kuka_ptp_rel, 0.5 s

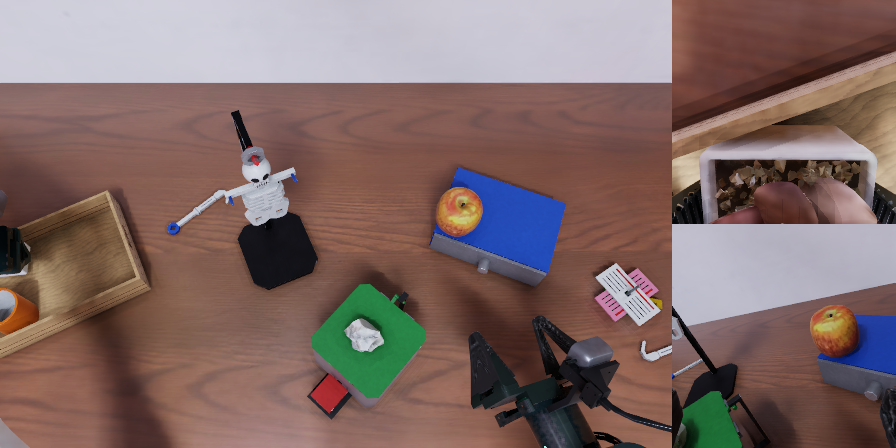R joints -2 2 2 -4 -21 18, 233 -202 185, 94 32 -6, 28 -90 -34, 96. L joints 36 129 96 -44 9 30, 398 523 38, 28 4 -96, 11 -99 -1, 50. Camera 74 -4 803, 44 1 -90, 0 -100 -1

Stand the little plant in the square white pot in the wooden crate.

L: PTP_REL {A1 0.04, A2 0.05, A3 -0.05, A4 0.03, A5 0.01, A6 0.04}
L: GRIP(38.3)
